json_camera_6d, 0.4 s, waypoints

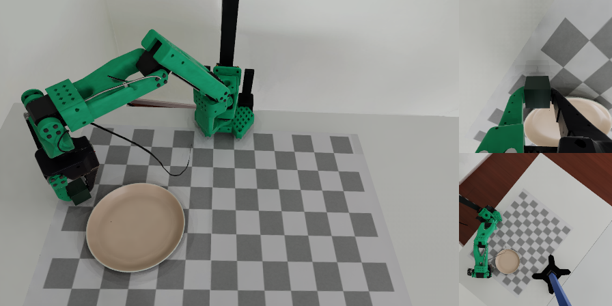R -222 57 489, -8 62 78, 80 -43 41, 24. Camera 469, 7 -61 -79
{"arm": {"position": [-0.222, 0.057, 0.489], "rotation": [-0.589, -0.661, 0.464, 0.804, -0.427, 0.414], "gripper": 0.024}}

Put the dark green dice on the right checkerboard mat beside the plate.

{"arm": {"position": [-0.226, 0.063, 0.498], "rotation": [-0.588, -0.662, 0.465, 0.806, -0.426, 0.411], "gripper": 0.000}}
